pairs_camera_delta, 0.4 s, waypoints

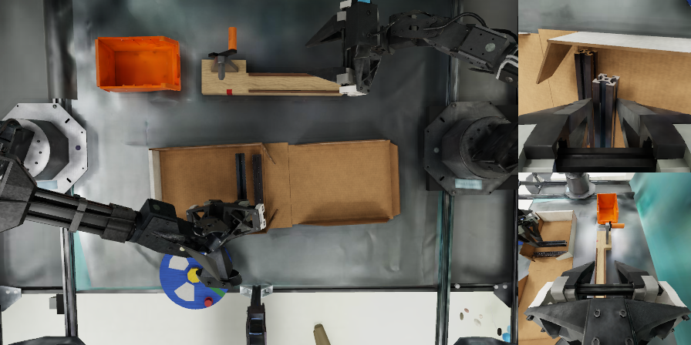R 100 -207 690, -79 -1 61, -1 -100 -4, 44. L -39 73 809, 33 -17 93, -94 4 34, 21. Camera 864, 1 3 -100

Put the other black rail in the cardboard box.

R: position x=+0 y=+0 z=+0 grip=+1 | L: position x=-1 y=+5 z=-3 rotation rx=-0.3 ry=+0.4 rz=+0.5 grip=-21
